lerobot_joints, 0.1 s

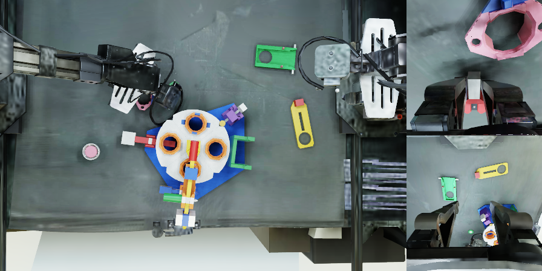R joints 0 -39 32 0 90 2, -5 -294 241, 0 10 -100, -100 2 0, 50. L joints 1 25 17 11 73 19, 43 155 16, 18 41 -89, -91 40 0, 13. Camera -122 0 852, 3 -6 -100, 0 -100 6
{"right_j1.pos": 0.1, "right_j2.pos": -38.7, "right_j3.pos": 31.8, "right_j4.pos": 0.4, "right_j5.pos": 90.2, "right_j6.pos": 2.3, "right_grip.pos": 80, "left_j1.pos": 0.9, "left_j2.pos": 25.1, "left_j3.pos": 16.8, "left_j4.pos": 10.7, "left_j5.pos": 72.8, "left_j6.pos": 18.6, "left_grip.pos": 21}

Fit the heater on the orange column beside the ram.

{"right_j1.pos": 0.1, "right_j2.pos": -38.7, "right_j3.pos": 31.8, "right_j4.pos": 0.4, "right_j5.pos": 90.2, "right_j6.pos": 2.3, "right_grip.pos": 81, "left_j1.pos": 0.2, "left_j2.pos": 20.2, "left_j3.pos": 15.7, "left_j4.pos": 10.3, "left_j5.pos": 76.5, "left_j6.pos": 22.5, "left_grip.pos": 0}
